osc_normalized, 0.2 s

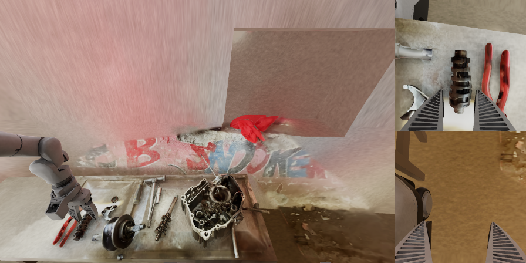R 150 -410 -120, 14 0 -99, -1 -100 0, 119. L 390 529 27, -4 0 -100, -11 99 0, 62. Base. Camera 42 23 721, 84 0 -54, 0 -100 0

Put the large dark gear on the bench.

[0.000, 0.000, 0.000, 0.000, 0.000, 0.000, -0.98, -0.006, 0.005, 0.054, 0.005, 0.004, 0.001, -0.05, 0.000, 0.000, 0.000]
